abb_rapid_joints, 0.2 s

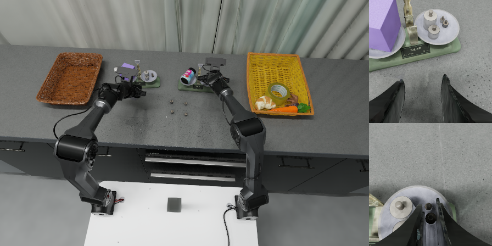R joints 19 122 -103 -25 35 41, 561 -157 67, 70 -4 -71, -5 -100 0, 10. L joints -11 99 -75 -3 28 0, 458 200 97, 69 -13 -71, -20 -98 -1, 40. Camera -174 -18 882, 51 -1 -86, 2 -100 2
T_ROB_R: MoveAbsJ [18.5,121.8,-103.1,-25.3,34.6,41.3], vmax, fine, tool0;
T_ROB_R: g_MoveTo 9.6;
T_ROB_L: MoveAbsJ [-10.7,98.7,-74.8,-2.6,28.2,-0.5], vmax, fine, tool0;
T_ROB_L: g_MoveTo 40.3;

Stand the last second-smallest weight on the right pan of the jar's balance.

T_ROB_R: MoveAbsJ [18.5,122.5,-101.8,-26.8,32.4,43.6], vmax, fine, tool0;
T_ROB_R: g_MoveTo 6.6;
T_ROB_L: g_MoveTo 39.9;
